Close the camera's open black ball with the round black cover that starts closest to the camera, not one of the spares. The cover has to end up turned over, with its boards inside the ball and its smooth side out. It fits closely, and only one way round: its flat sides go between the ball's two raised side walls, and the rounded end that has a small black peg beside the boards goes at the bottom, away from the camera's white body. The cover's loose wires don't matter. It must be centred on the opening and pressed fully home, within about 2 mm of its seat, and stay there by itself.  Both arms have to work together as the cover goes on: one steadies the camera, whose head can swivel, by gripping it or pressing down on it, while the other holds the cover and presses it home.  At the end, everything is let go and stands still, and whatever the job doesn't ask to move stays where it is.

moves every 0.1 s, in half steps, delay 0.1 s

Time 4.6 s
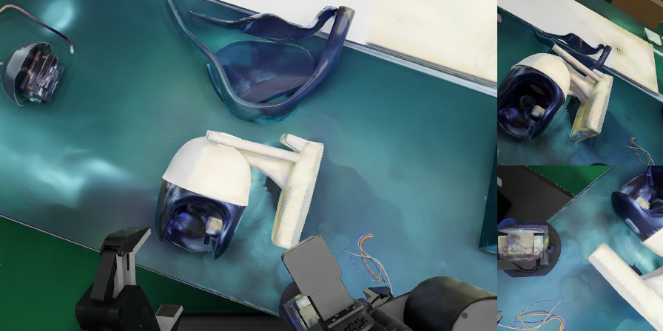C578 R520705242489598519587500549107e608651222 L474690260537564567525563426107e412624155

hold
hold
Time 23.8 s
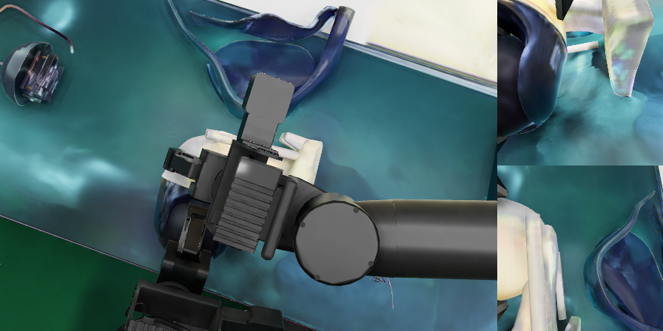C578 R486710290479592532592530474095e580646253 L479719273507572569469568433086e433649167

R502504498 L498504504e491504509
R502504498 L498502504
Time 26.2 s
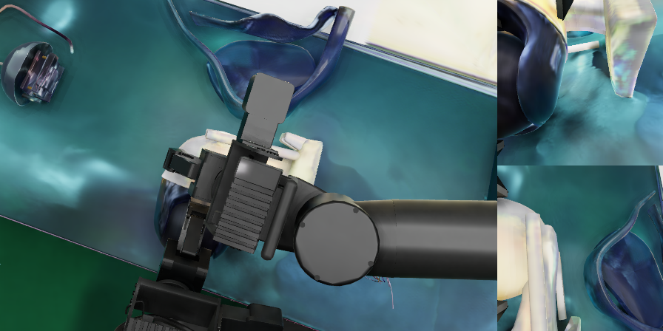C578 R486710290479592532592530474095e580646253 L479718273507571570470568433098e432649167

R503498496498500500513 L496468466
R507482489500500500512 L497464460
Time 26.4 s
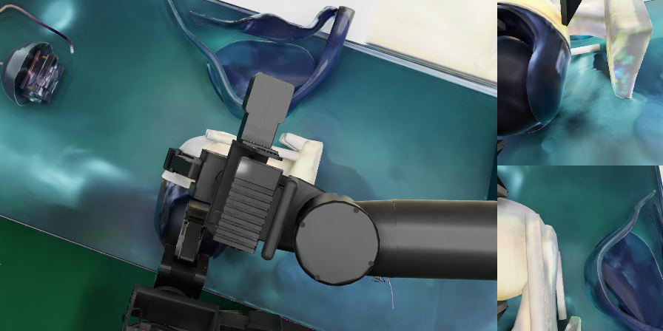C578 R487711289480593531592529474102e581646253 L478715270507571570470568433098e430647165

R505460487500500502505 L499462456
R504448485 L499464456498500500509
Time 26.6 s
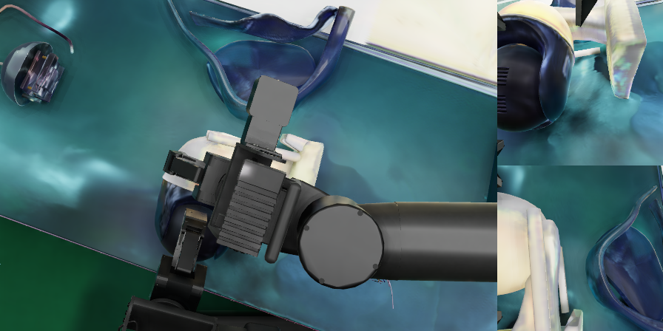C578 R488707286480593530592528474107e582645253 L477710266507571570469568433099e428643161

R507442489 L499466458498500498509
R502450496 L499478474500500498507
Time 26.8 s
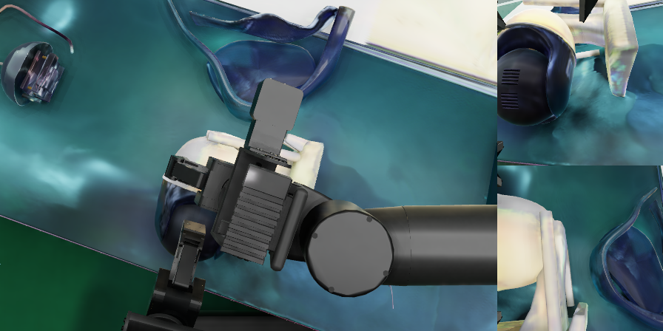C578 R489702285480593530592528473107e584645254 L477707262507572569470568433106e427640159

R500464500 L500492486
R498474502e506482517 L502498496
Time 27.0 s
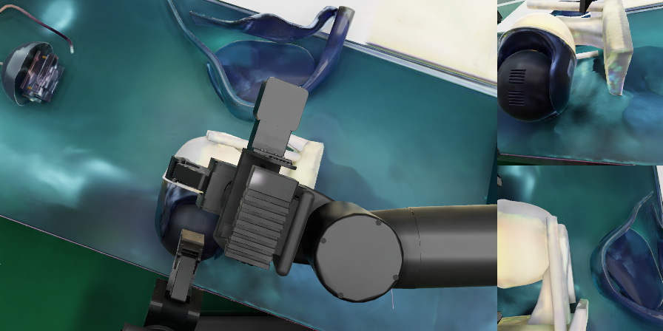C578 R490700284480593530592528473107e585644254 L477707261507571570470568433107e427640158

R498478502e504480520 L502496498
R498478502 L500496498
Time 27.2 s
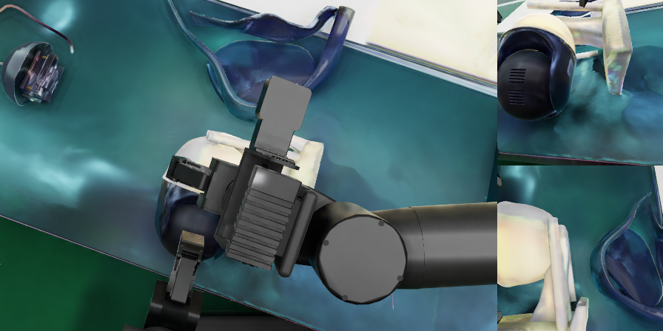C578 R490699284480593530592529473107e585643255 L477706261507571570470568433107e427639158

R500478500 L500496498
R500480498 L500498496
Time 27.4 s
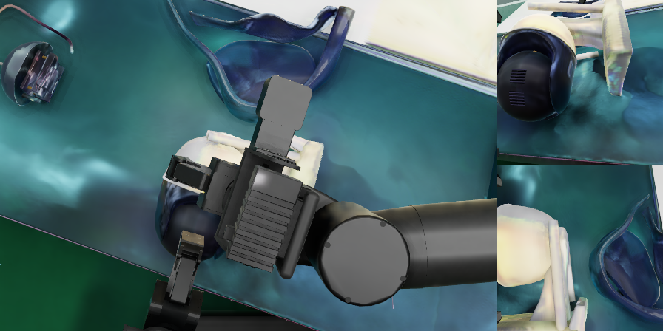C578 R490698284480593530592529473107e585642256 L477706261507571570470568433107e426639158

R498484500
R497488504e502486514
